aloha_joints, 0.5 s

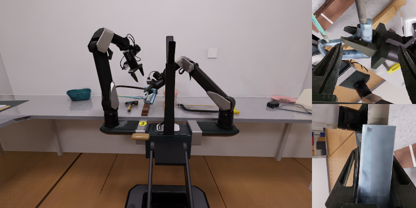R joints 50 139 -109 28 56 14, 219 146 146, -49 76 -43, 48 -18 -86, 25. L joints -29 80 -72 49 -4 -85, 236 191 255, 35 -34 -87, 73 -48 48, 66. Camera -787 40 389, 95 3 -31, 4 -100 0
[-0.509, 1.388, -1.253, 0.858, -0.062, -1.491, 0.75, 0.866, 2.420, -1.897, 0.482, 0.969, 0.242, 0.28]

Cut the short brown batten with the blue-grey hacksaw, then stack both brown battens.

[-0.520, 1.375, -1.237, 0.845, -0.054, -1.510, 0.75, 0.861, 2.439, -1.949, 0.513, 0.987, 0.262, 0.00]
